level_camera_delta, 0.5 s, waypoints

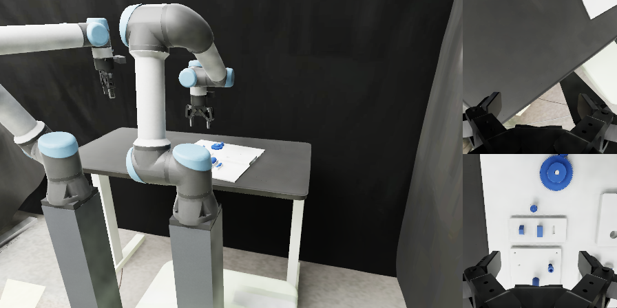R -153 433 1393, 0 100 -1, 91 0 -42, 85. L -531 258 1304, -1 100 3, 56 3 -83, 85. Camera 585, 0 38 92, 100 1 0

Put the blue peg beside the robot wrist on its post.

done
